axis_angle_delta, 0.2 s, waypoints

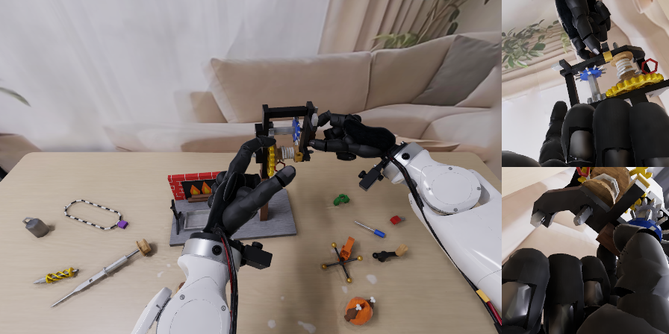R 574 -130 287, -10 99 11, -99 -11 3, 11, tips -3 -141 197, 12 -156 196, -4 -123 119, -5 -129 104, 21 -117 97. L 444 -58 329, 30 -86 42, 95 25 -17, 69, tips -45 115 205, -18 197 203, -4 127 108, 4 136 94, 15 128 80. Camera 161 -10 622, 70 1 -72, 0 -100 -1

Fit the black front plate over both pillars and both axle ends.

right position: -0.1 0.1 0.0; rotation: -0.10 -0.66 0.74 0.5; gripper: 2.5; thumb: 0.0 0.0 0.0; index: 0.0 0.0 0.0; ring: 0.0 0.0 0.0; little: 0.0 0.0 0.0
left position: 0.0 0.0 0.0; rotation: -0.67 0.31 -0.67 0.1; gripper: 7.0
